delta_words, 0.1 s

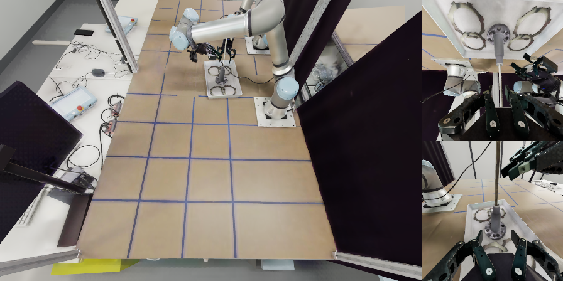R 124 809 1084, -15 52 -84, -99 -1 17, 72. L 76 695 990, 86 49 14, -16 0 99, 34. Camera 914, 3 88 47, 100 -3 0

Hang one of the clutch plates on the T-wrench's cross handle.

R right 4 down 3 away 9 tipaway 2 ccw 2 tipleft 1 close 1 L left 8 down 16 near 12 close 1
